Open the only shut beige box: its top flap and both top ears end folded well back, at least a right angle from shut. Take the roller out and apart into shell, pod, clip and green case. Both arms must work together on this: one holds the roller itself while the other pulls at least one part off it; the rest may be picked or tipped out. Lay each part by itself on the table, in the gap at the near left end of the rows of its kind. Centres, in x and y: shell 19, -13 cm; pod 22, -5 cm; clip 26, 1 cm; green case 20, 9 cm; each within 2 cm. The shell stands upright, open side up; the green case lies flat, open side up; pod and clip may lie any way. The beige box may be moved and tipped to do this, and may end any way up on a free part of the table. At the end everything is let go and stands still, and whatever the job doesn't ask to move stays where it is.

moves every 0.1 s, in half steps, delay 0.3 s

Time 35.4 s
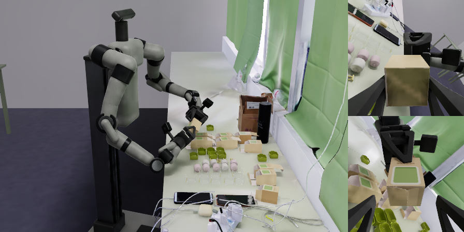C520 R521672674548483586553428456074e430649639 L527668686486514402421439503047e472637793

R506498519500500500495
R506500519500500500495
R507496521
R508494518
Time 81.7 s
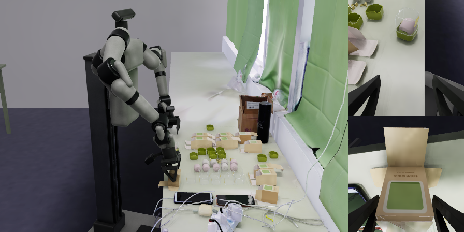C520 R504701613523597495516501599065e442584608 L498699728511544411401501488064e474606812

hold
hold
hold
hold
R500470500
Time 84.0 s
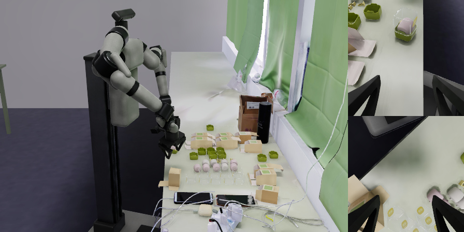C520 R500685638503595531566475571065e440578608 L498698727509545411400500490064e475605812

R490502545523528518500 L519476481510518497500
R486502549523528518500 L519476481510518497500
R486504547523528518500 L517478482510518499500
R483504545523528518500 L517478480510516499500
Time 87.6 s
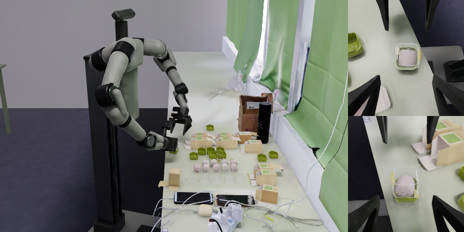C520 R498695687532543584593500464065e438609612 L505690705475572435407499536064e484608805

R509518522502498499500 L487518475
R509524527 L483524468
R503524522 L481526468
R498524513500498500495 L481524473e502530480
R499522509500498500495 L483522474e506522481
R498512507 L499512485
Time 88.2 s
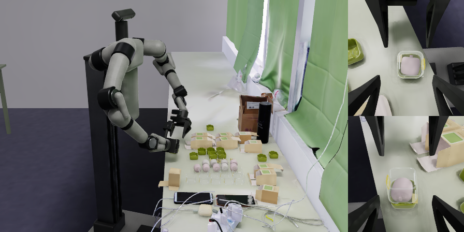C520 R500699690533542584593500464065e439613613 L504693700476572435407501536064e483613803

R498512507 L508506487501500496494
R498514507 L501512489501500497494
R496514506 L497514490
R494510508 L494512494
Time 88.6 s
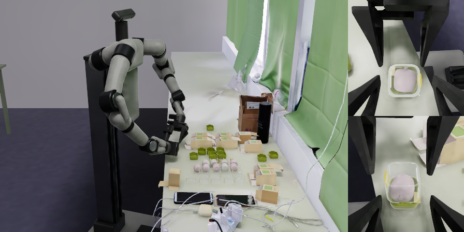C520 R500702691533543584593500464059e440616615 L500696696474571435407499536064e483618800

R498510507 L493512492
R498512507 L491514492e505506490
R496510508 L491512492e508504491
R496508506 L499504498503500501494
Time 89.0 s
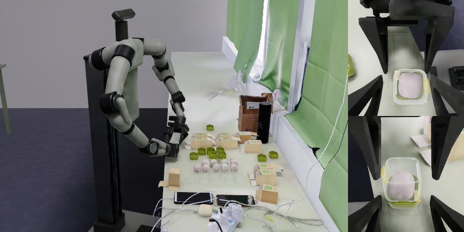C520 R500705691533543584593500464059e440618616 L501698693476571434407501536058e483620799

R496506506 L510498499500498500494
R496502506501498502495 L504500501500498500488
R496500506500498500495 L501502502502500499488
R495500504 L501500502503500501488
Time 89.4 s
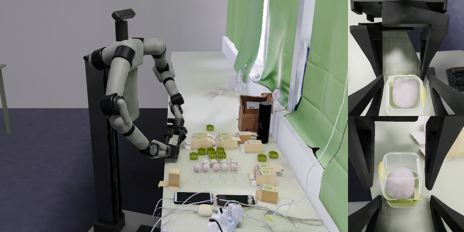C520 R501707692533543584593500463059e441620617 L499700692474572435407500537054e484622797

R495500504 L500500500501500502488
R497498503 L498500501501500502488
R499498503 L501500502500500500488
L501500502500500500494
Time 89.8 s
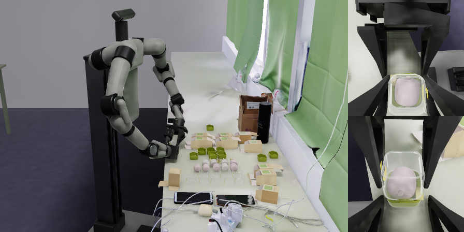C520 R500708692533543584593500464054e441621617 L500700692475572435407500536040e484622797

L501500502500500500494
R499498503501500502495 L499500503500500500494
R499498503501500502495 L499500503500500500504
R500500500500500500495 L500498500
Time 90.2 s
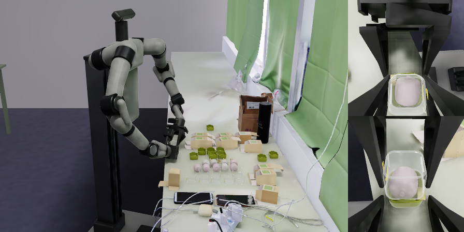C520 R500708692533543584593500464054e441621617 L500700692475572435407500536040e484622797

R499500498500500500495
R500498500500500500495
R500498500500500500495
R500500500500500500495
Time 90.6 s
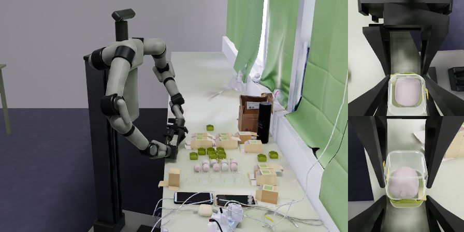C520 R500708692532543584593500464047e441621617 L500700692475572435407500536040e484622797

R500500500500500500495
R500498500500500500495
R500498500500500500508
hold
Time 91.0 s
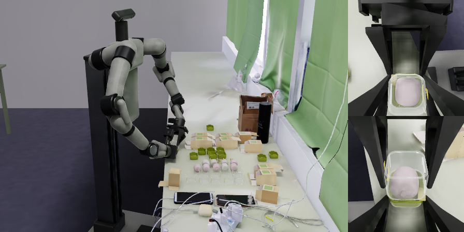C520 R500708692532543585593500464043e441621617 L500700692475572435407500536040e484622797

hold
hold
hold
L498494501
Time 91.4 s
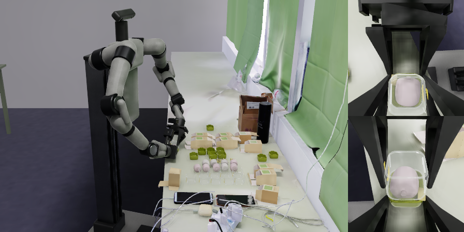C520 R500708692532543585593500464043e441621617 L500700692475572435407500536040e484622797

L498490501
L500484500
L501480497
L501476497
R499502498 L501474496
R499504496 L500462494
R500506494 L497452490e520468504
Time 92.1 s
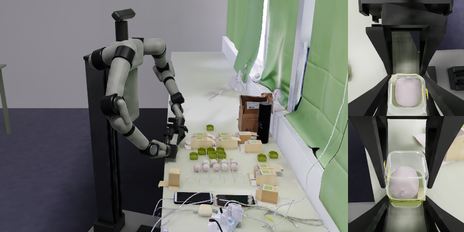C520 R500707693532541585594500465043e441621618 L500699693476573436406500535040e484620798

R499510490 L498444486e522462503
R498506492 L507450489
L513476502
L506492504
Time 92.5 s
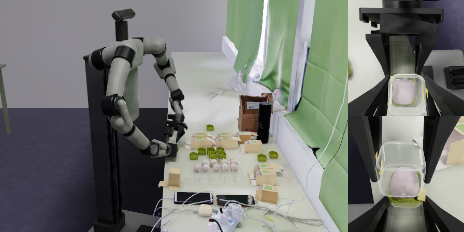C520 R501706694532541586594500465043e441621618 L499696694475573436406498535040e485617799

L506498504
L505498503
L505498503
L504496501
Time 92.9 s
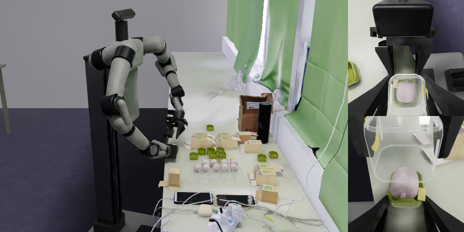C520 R500707693532542585594500465042e441621618 L499689692474571435407500537040e487614800

L504498501
hold
hold
hold
L501480504
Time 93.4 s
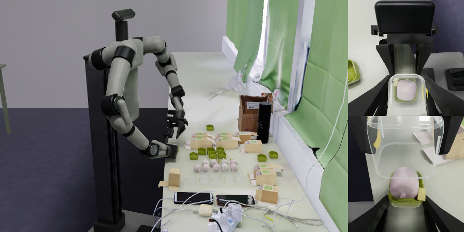C520 R500707693532542585594500465042e441621618 L500689692475572435407500536040e487613800

L502462508
R499494498500500500517 L505452509
R499490498500500500517 L506454513
R499468496500500500514 L508458512501498502500e516440505
R498450494500500500505 L510460511499498503500e518438503
R499440485500500500506 L516464511493496504500
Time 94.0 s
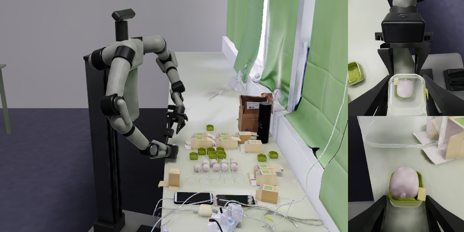C520 R500707692532542585594500465053e441620617 L500682693474571434407500536040e488608801

R500442479 L518468511488492508500
R491444467 L512478511485490513500
R486442456 L510488511486490515500
R483448453 L508496510488492514500e502482499
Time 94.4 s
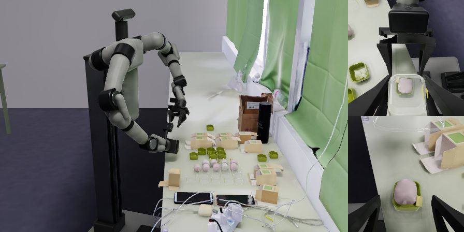C520 R499698691532542585594500465064e439613613 L501674694473568431406498534040e490598803

R489446466503498489500 L509494510483488518500e502486499
R497444478506496481500 L519488506476484523500
R510456499509496470500 L523486505472484524500
R523464513511498463500 L511498513475486527500
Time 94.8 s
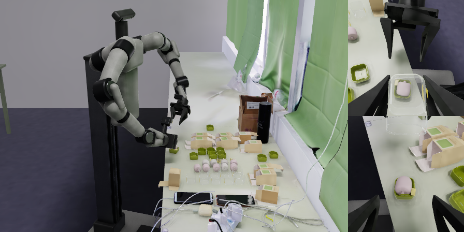C520 R497688683533543584593499463065e436603609 L503672696471557423405490528040e490595804

R530470526512498460500 L510496511475484527500
R523476532513496462500 L513492508475484527500
R525474532515496462500 L512492511473484528500
R526474529513496462500 L511492509473484526500
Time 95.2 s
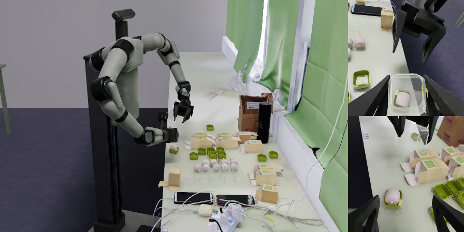C520 R500680682540530587592481465065e434603609 L508669697474537411404478519040e489596804

R524474530513496462500 L511492507473484526500
R524472530514496460500e504560524 L512490504471484526500
R525472532514496460500e501564529 L515490506471484526500
R521474533515496463500 L513490506473486526500
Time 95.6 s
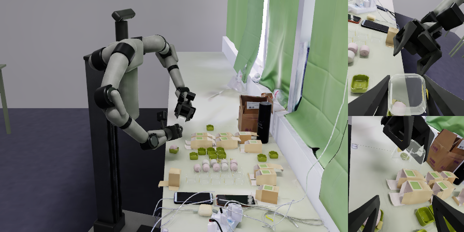C520 R505675687543512589584459464065e437612612 L511667700480516403408463513040e487600805

R508486525510496480500 L505494503483492514500
R511486520508498480500 L504494501485492511500
R514480518507498477500e492546528 L509490503482490514500
R516482518509498476500e490552535 L508494504482490516500
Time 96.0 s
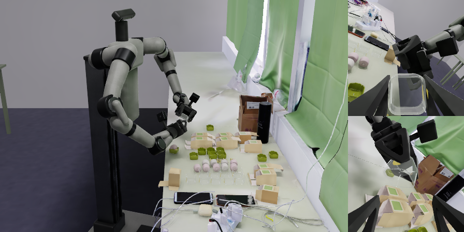C520 R510670692542493591572442462065e438623617 L514665701490496401414450511040e485606804

R501490521506496487500 L501498502489494510500
R496494520506496492500 L505494503485492511500
R503494510503498491500 L510490505480490515500
R506492506503498491500e490526520 L508492506482490514500
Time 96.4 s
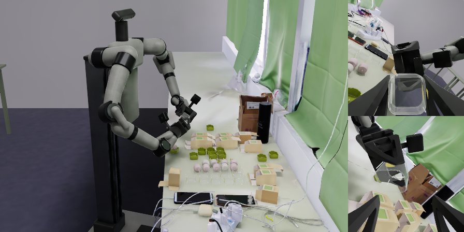C520 R514667692541485590563433460065e437630621 L516664702497487401418443510040e484608804

R502492508e487522517 L508494504482490514500
R494498508 L510492505480488517500
R493494511 L510492505482488516500
R498492507 L503494501488494508500
